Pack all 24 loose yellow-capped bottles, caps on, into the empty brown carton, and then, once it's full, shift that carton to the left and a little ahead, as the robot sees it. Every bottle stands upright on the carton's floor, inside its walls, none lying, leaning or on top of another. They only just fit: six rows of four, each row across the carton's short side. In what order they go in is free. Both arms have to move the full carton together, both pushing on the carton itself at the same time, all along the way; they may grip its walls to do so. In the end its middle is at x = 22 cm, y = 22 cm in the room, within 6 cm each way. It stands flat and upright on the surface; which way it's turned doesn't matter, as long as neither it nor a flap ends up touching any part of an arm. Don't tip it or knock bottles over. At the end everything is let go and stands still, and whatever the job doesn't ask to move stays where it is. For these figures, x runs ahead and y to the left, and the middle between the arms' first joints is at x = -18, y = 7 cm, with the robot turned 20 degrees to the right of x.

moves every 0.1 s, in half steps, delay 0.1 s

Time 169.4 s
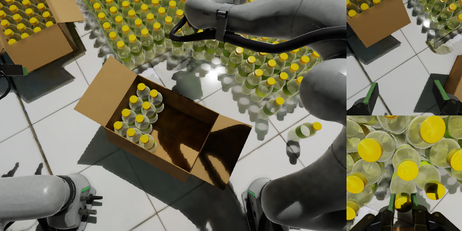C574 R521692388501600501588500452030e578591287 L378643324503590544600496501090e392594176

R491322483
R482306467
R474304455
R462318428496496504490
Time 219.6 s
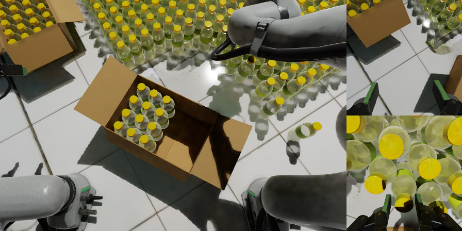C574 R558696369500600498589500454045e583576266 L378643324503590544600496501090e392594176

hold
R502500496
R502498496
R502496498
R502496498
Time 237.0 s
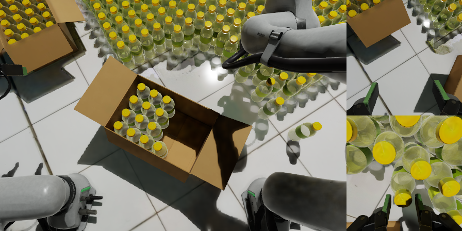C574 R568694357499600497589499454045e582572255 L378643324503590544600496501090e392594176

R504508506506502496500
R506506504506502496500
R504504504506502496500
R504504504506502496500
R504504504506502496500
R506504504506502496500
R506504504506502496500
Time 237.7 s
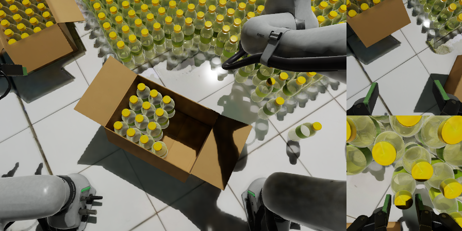C574 R568695358499600497589500454045e582572256 L378643324503590544600496501090e392594176

R504504502504502496500
R504504502
R504504502
R504504502
R504504502
R504504502
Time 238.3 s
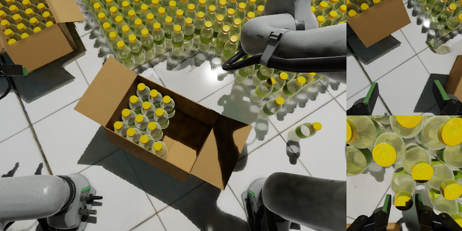C574 R569695358500600498589499454045e582572256 L378643324503590544600496501090e392594176

hold
hold
hold
hold
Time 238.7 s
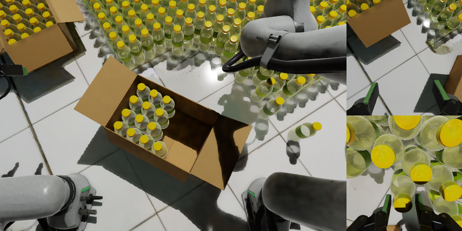C574 R569696358500600499588499453045e582572256 L378643324503590544600496501090e392594176

hold
hold
R500498498500500500460
R500496498500500500460
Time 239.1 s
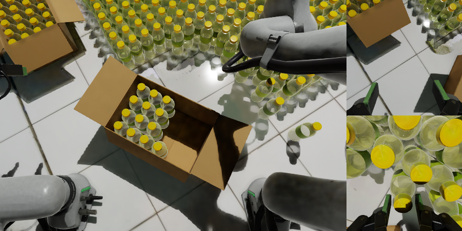C574 R569696358501600499588499453043e582572256 L378643324503590544600496501090e392594176

R500496498500500500460
R500496498500500500467
R500480498500500500470
R500462498500500500470
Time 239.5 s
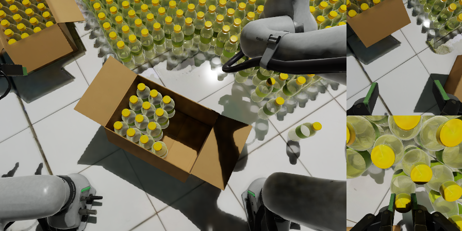C574 R569696358501600499588499453030e582572255 L378643324503590544600496501090e392594176

R498424498500500500470
R498388498
R488344491
R481312487
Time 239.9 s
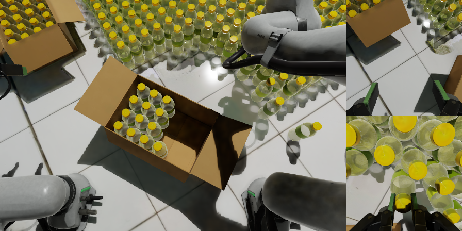C574 R569686359502600500587498452030e580571250 L378643324503590544600496501090e392594176

R461298474
R448296461500496504490
R423314444498494506490
R404332429498494506490
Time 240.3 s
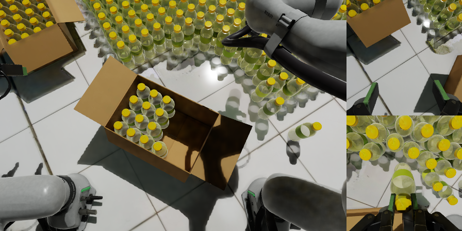C574 R564659355503600501587498451030e575569238 L378643324503590544600496501090e392594176

R380364413498496506490
R365390405498498506490
R351424394
R346448390
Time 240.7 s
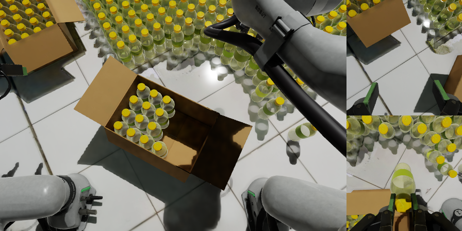C574 R545642343502600501588499452030e572569226 L378643324503590544600496501090e392594176

R344468387
R348482386
R358490390
R369492397
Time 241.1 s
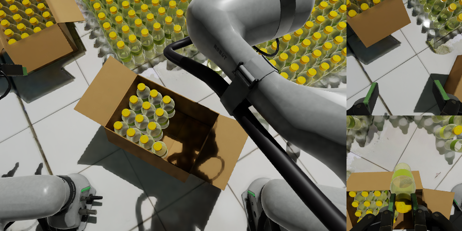C574 R521639327501600502588500453030e569571217 L378643324503590544600496501090e392594176

R387494410
R398494420
R417498433494500502490
R429502444494500502490
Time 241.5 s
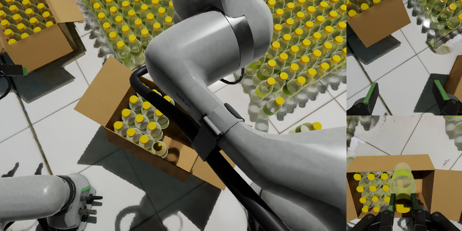C574 R507640316502600502588500452030e568572213 L378643324503590544600496501090e392594176

R448504461494500504490
R461504474494498504490
R475500485496498506490
R480498491496498506490
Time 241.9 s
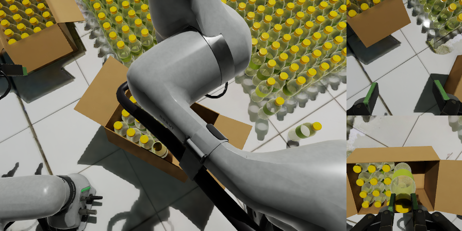C574 R501642311503600501588498452030e567572212 L378643324503590544600496501090e392594176

R482494493496500506490
R482492495496500506490
R482492495496498506490
R482492495496498506490
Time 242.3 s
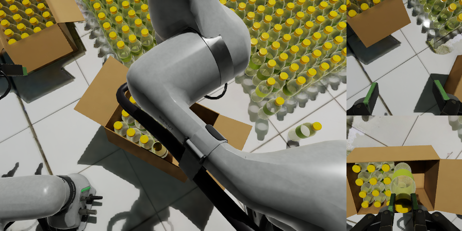C574 R501643311503600501588498452030e567572212 L378643324503590544600496501090e392594176

R482492495496498506490
R482492495496498506490
R482492495496498506490
R482492495496498506490
R486492497
R490492499
R494492502
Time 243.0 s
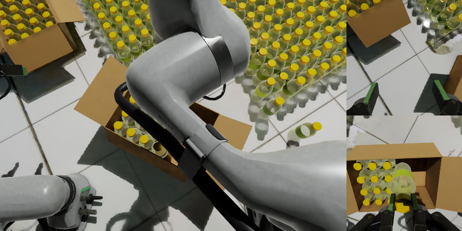C574 R499643310501600500588499452030e567572212 L378643324503590544600496501090e392594176

R496494502
R496494502
R498494502
R498496502
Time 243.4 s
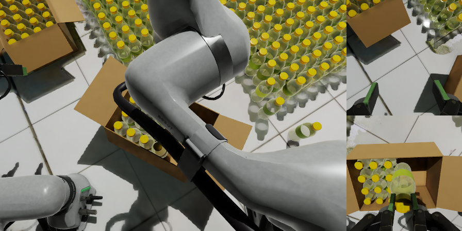C574 R498642310500600500588500452030e567572212 L378643324503590544600496501090e392594176

R500496502
hold
hold
hold
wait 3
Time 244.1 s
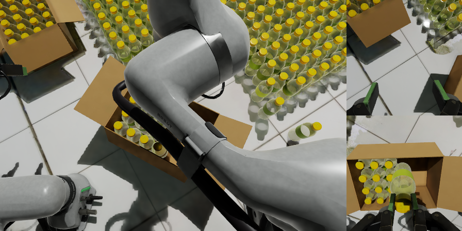C574 R498642310500600500588500452030e567572212 L378643324503590544600496501090e392594176

hold
hold
hold
hold
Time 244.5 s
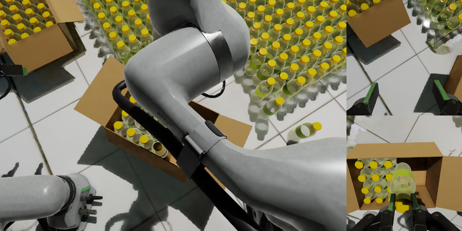C574 R499642310500600499588499453030e567572212 L378643324503590544600496501090e392594176

hold
R500516500
R500532500
R502560500
R502584504
R505602512
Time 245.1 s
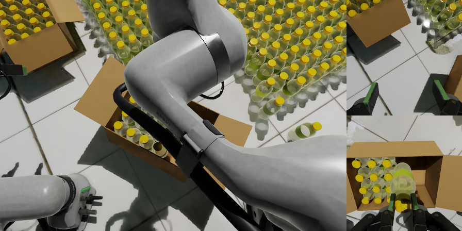C574 R498647309501600497588498453030e567572213 L378643324503590544600496501090e392594176

R509608519
R509610519
R509608517
R507608512506500500490
